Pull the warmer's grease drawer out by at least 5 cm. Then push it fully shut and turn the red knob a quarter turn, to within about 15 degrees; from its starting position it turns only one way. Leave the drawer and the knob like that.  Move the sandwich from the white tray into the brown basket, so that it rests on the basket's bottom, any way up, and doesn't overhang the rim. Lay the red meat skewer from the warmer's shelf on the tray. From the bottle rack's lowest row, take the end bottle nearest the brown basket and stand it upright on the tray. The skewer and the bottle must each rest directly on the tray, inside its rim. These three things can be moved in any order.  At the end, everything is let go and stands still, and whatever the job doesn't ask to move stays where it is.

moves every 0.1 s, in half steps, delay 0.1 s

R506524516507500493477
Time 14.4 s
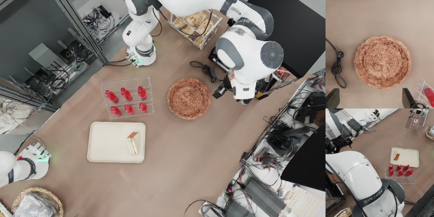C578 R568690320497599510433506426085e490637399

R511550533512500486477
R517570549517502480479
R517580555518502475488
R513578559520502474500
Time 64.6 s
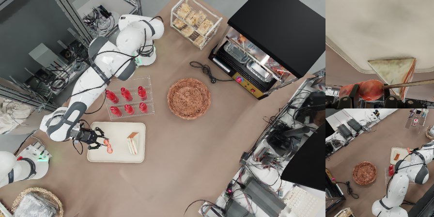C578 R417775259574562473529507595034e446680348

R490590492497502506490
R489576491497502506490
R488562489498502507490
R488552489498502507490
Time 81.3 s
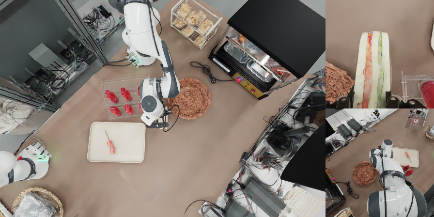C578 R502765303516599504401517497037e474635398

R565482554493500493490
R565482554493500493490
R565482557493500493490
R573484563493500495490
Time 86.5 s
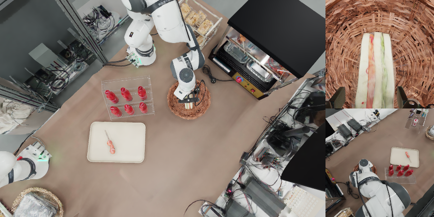C578 R546783339519598501402519496072e486636402

R497498500
R497498500
R497498500
R492468500
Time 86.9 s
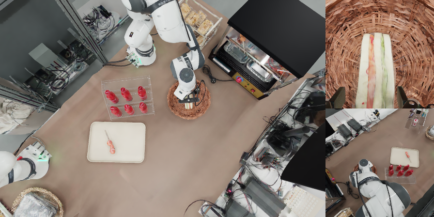C578 R546783339519598501402519496072e485635402

R486438502
R479396503
R471364504
R444360497501494499500
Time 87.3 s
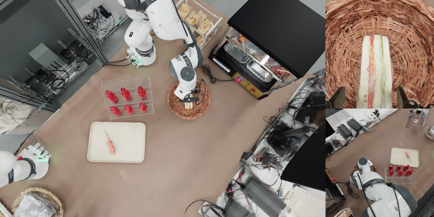C578 R545776338517599500402517496072e478634405

R417368491500486500500
R403404485500480503500
R400438482498476504500
R403464482498474507500
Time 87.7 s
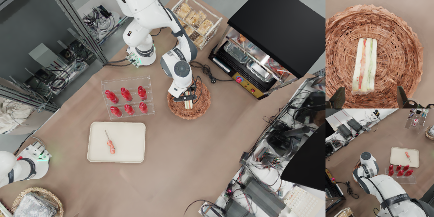C578 R533757335516599501402516490072e461633415

R434486490500478506500
R437490490500478506500
R431490487500474506500
R417484480500472508500
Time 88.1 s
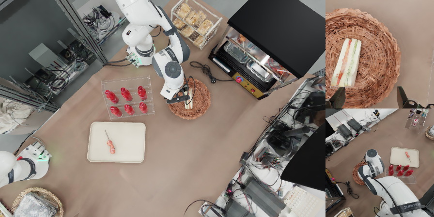C578 R522754332513599501403513481072e455634420

R437484484500478506500
R434480481500476506500
R432480481500474506500
R419478476500470506500
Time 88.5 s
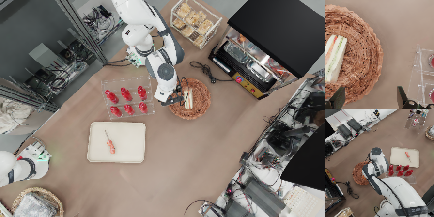C578 R511752329509600501405509471072e452635422

R437482481500478503500
R436480480498476504500
R432480478500474506500
R421478475500470508500
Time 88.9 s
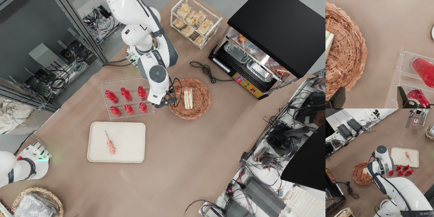C578 R500750325506600501408506462072e450636424

R440482481500478506500
R436486480501478504500
R432490478501478504500
R425494476500478506500
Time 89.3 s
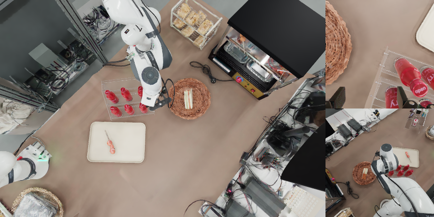C578 R489748322502600500412502453072e449636425

R439494480500482503500
R447502483500486503500
R457506485501488501500
R460510485501490501500
